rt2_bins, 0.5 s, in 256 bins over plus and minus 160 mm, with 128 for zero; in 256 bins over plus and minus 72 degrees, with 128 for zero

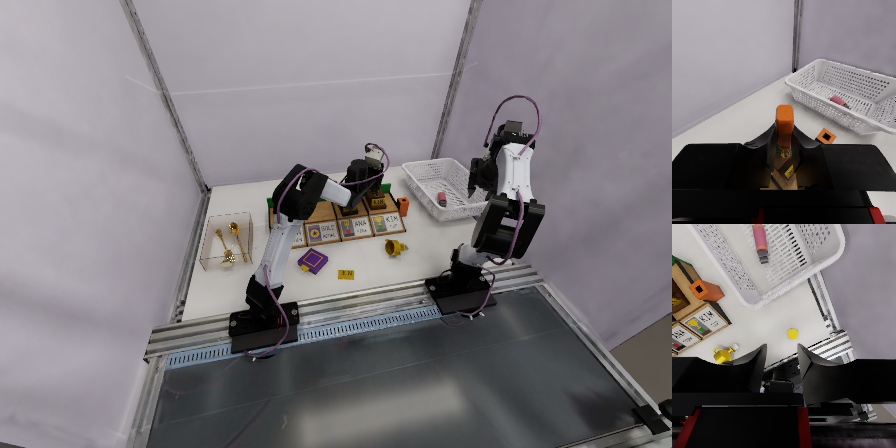R 179 -416 229, 50 -26 -83, -46 -89 0, 50. L 429 -166 183, 70 -71 1, -71 -70 -1, 20. Camera -432 176 756, 72 -14 -68, -19 -98 0

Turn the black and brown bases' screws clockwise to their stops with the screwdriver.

0 128 128 128 128 128 128 111 127 133 127 129 129 80 255
